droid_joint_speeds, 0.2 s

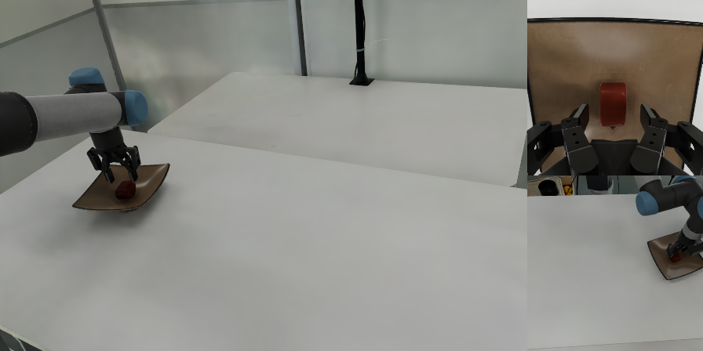R joints -156 -45 67 -112 -90 -2, 640 435 85, 0 0 -100, 44 -90 0, 59. Camera 54 -594 722, 63 56 -53, 59 -80 -15

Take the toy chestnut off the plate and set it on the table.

[0.00, 0.06, 0.05, -0.11, 0.00, 0.00, 0.32]
